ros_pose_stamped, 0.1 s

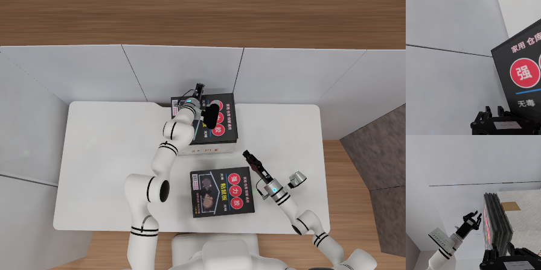R 404 -105 245, 79 61 0, 0 0 -100, 26. L 665 61 272, 72 -23 -66, -63 19 -75, 19. Camera 184 62 1372, 26 0 -97, -2 -100 0
right_pose: {position: {x: 0.4044, y: -0.1054, z: 0.2446}, orientation: {x: -0.636, y: 0.313, z: -0.312, w: 0.633}}
right_gripper: {position: 0.0255}
left_pose: {position: {x: 0.6653, y: 0.0615, z: 0.2718}, orientation: {x: -0.541, y: 0.732, z: -0.334, w: 0.244}}
left_gripper: {position: 0.0192}

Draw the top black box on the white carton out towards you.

right_pose: {position: {x: 0.4044, y: -0.1054, z: 0.2446}, orientation: {x: -0.636, y: 0.313, z: -0.313, w: 0.633}}
right_gripper: {position: 0.0261}
left_pose: {position: {x: 0.6620, y: 0.0619, z: 0.2645}, orientation: {x: -0.541, y: 0.733, z: -0.334, w: 0.243}}
left_gripper: {position: 0.0202}
